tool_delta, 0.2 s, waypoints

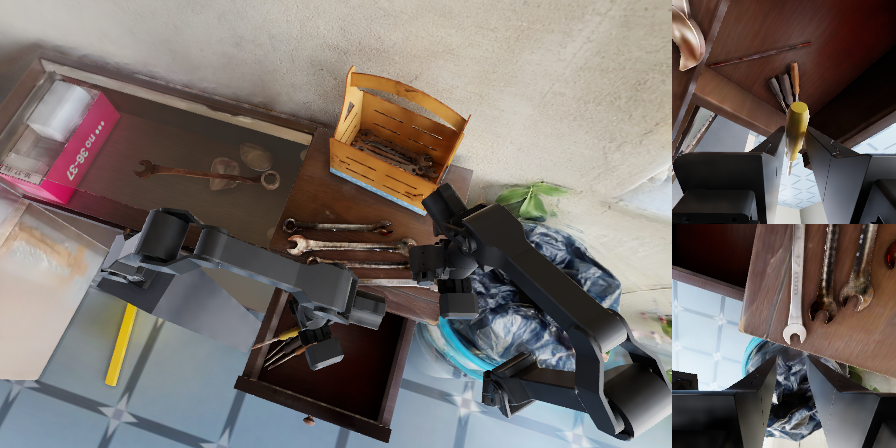R 215 790 204, 0 100 -2, 1 2 100, 26. L -63 855 116, -24 96 -15, 35 -5 -93, 14. Camera 881, 0 93 37, 100 0 0

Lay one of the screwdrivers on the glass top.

R500500500500500500501 L499429477503500498486
